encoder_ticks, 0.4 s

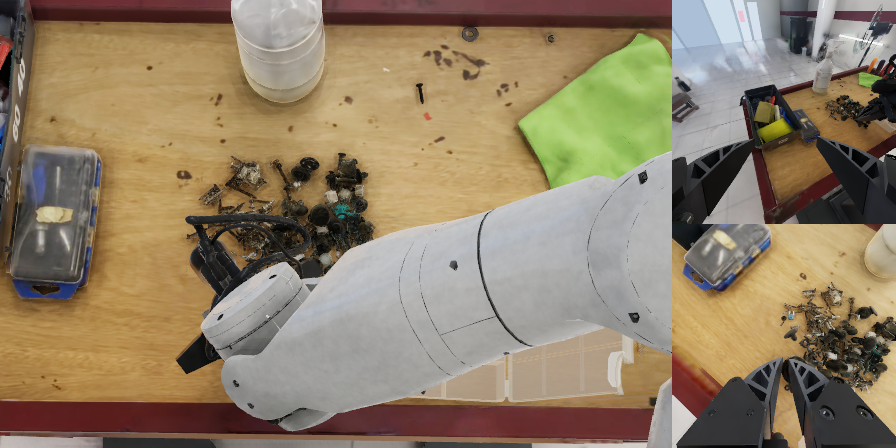R joints 23 -83 -40 -117 152 5 -41, 311 70 54, 29 23 -93, 62 -78 0, 7. L joints 130 -62 -167 -128 -15 49 -82, 259 414 233, 75 -30 -59, -39 -92 -2, 90. Camera 162 -24 918, 26 0 -96, 2 -100 0
2305,1100,1591,716,3774,2106,1582,7,3527,1338,146,586,1873,2604,1110,90

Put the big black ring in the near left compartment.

2332,1121,1602,677,3787,2104,1571,0,3527,1338,146,586,1873,2604,1110,90
